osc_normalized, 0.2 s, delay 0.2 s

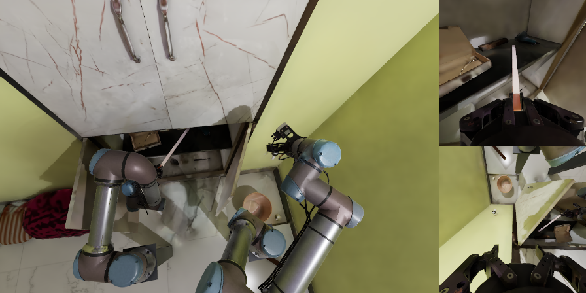R 380 -366 613, 49 1 -87, -2 100 0, 87. L 543 219 18, 56 -45 -70, -62 -79 1, 18. Camera 75 6 1399, 38 -14 -92, -16 -98 9

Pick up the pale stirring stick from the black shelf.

[0.000, 0.000, 0.000, 0.000, 0.000, 0.000, -1.00, -0.001, 0.000, -0.002, 0.000, 0.000, 0.000, -0.02]
